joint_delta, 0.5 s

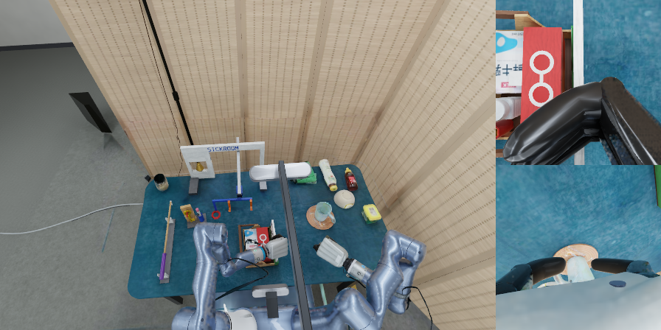R joints 46 -61 -47 -113 -102 103 -62, 273 -257 204, 42 0 -91, 44 87 20, 26, tips -6 96 115, -23 115 143, -25 79 89, -39 79 74, -58 82 68. L joints -99 -92 21 -104 53 70 67, 331 -58 121, 39 0 -92, 2 -100 1, 9, tips 1 100 113, 23 109 140, 24 77 86, 39 75 74, 56 75 66. Camera -57 62 1249, 62 -1 -79, -5 -100 -3

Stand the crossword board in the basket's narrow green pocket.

R500500500500500500500506t500501499i500500500 L515471504532504500500491t500500500i500500500
